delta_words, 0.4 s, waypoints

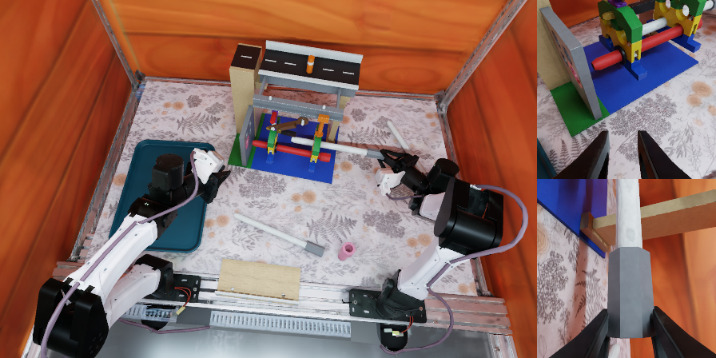R 361 837 527, -57 19 80, 7 -96 28, 28. L -108 769 430, 66 42 62, 69 0 -73, 22. Camera 940, 1 88 47, 100 -2 0

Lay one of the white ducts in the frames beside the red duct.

R left 12 up 3 away 4 tipaway 1 close 28 L right 0 open 1
